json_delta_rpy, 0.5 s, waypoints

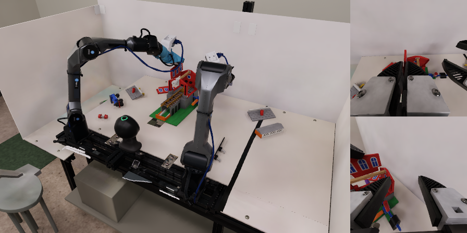R 527 -93 336, 75 62 -25, 66 -71 25, 70. L 483 64 351, 80 -5 -60, -5 -100 2, 5. Camera -543 -509 840, 71 40 -57, 49 -87 0

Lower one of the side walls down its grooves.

{"right": {"position": {"x": -0.1, "y": 0.1, "z": 0.1}, "grip": 0.74}, "left": {"position": {"x": -2.8, "y": 2.0, "z": -7.3}, "rotation": {"roll": 0.3, "pitch": 0.8, "yaw": 0.3}, "grip": 0.00}}
